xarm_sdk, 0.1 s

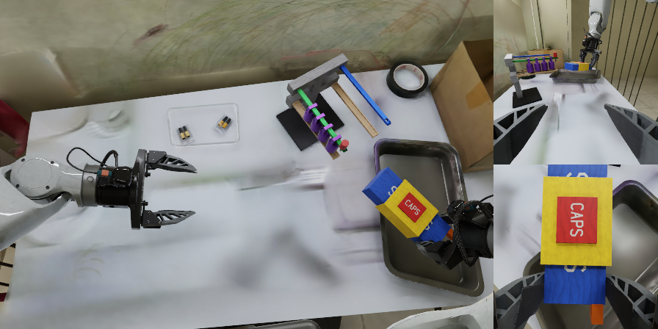R 193 -408 99, 28 25 -93, 63 -78 -2, 64. L 320 63 157, -12 -97 -21, -99 12 0, 78. Camera 102 -4 864, 34 -6 -94, -12 -99 2
right.set_servo_cartesian([192.8, -407.5, 99.2, -179.0, -22.1, 38.5])
right.set_gripper_position(689)
left.set_servo_cartesian([319.5, 62.9, 157.4, 179.3, -78.2, -96.3])
left.set_gripper_position(838)

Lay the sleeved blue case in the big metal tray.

right.set_servo_cartesian([189.5, -415.7, 89.3, -178.5, -18.8, 23.7])
right.set_gripper_position(253)
left.set_servo_cartesian([319.5, 62.9, 157.3, 179.2, -78.2, -96.1])
left.set_gripper_position(850)
